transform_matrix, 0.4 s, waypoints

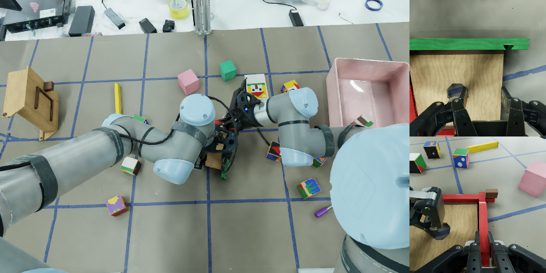R 567 -49 34, 19 68 -71, 96 -27 0, 15. L 457 7 16, 0 -1 -100, -96 27 0, 56. Camera 177 -20 801, 41 3 -91, -2 -100 -4
right matrix: 0.189 0.962 0.195 0.567 0.682 -0.272 0.679 -0.049 0.707 0.004 -0.708 0.034; gripper: 0.015
left matrix: -0.266 -0.964 0.000 0.457 -0.964 0.266 -0.009 0.007 0.009 -0.002 -1.000 0.016; gripper: 0.056

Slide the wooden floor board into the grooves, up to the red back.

right matrix: 0.192 0.961 0.198 0.566 0.681 -0.276 0.678 -0.049 0.707 0.004 -0.708 0.034; gripper: 0.000
left matrix: -0.275 -0.962 0.000 0.463 -0.962 0.275 0.000 0.005 0.000 -0.001 -1.000 0.016; gripper: 0.016
